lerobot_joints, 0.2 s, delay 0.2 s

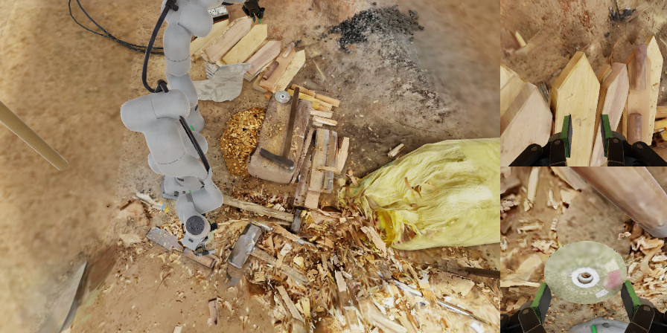R joints -66 -12 -11 -168 -3 144 5, 69 -457 62, -4 20 -98, -98 -20 0, 85. L joints 20 6 34 -114 -20 131 10, 405 674 282, 29 7 -95, 81 -55 21, 37. Camera 260 -875 1524, 3 45 -89, 100 -7 0
{"right_j1.pos": -65.6, "right_j2.pos": -11.8, "right_j3.pos": -11.5, "right_j4.pos": -167.9, "right_j5.pos": -3.1, "right_j6.pos": 143.6, "right_j7.pos": 5.5, "right_grip.pos": 97, "left_j1.pos": 20.3, "left_j2.pos": 6.4, "left_j3.pos": 34.0, "left_j4.pos": -114.3, "left_j5.pos": -20.3, "left_j6.pos": 130.7, "left_j7.pos": 9.8, "left_grip.pos": 42}

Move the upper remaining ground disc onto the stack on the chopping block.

{"right_j1.pos": -61.6, "right_j2.pos": -18.5, "right_j3.pos": -7.4, "right_j4.pos": -159.7, "right_j5.pos": -0.9, "right_j6.pos": 129.1, "right_j7.pos": 6.5, "right_grip.pos": 86, "left_j1.pos": 20.3, "left_j2.pos": 6.4, "left_j3.pos": 34.0, "left_j4.pos": -114.3, "left_j5.pos": -20.3, "left_j6.pos": 130.7, "left_j7.pos": 9.8, "left_grip.pos": 42}
